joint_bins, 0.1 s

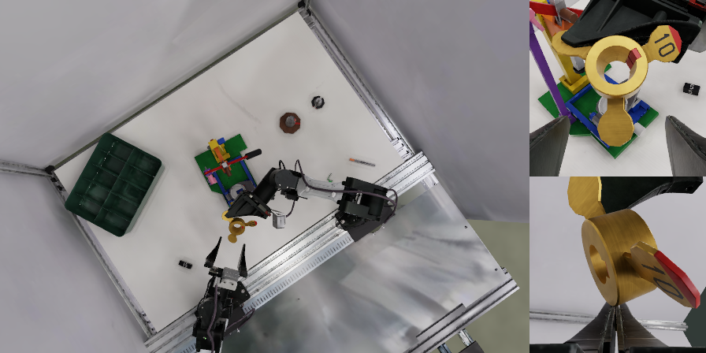R joints 40 101 48 69 -65 -96, 240 83 286, -28 95 11, -31 -20 93, 2. L joints -41 21 31 -15 10 7, 165 127 279, 62 -78 -6, -78 -61 -12, 67. Camera 205 -15 1425, 6 -4 -100, -56 -83 0

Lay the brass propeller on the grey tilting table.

128 128 128 128 128 129 0 128 128 128 128 128 128 202
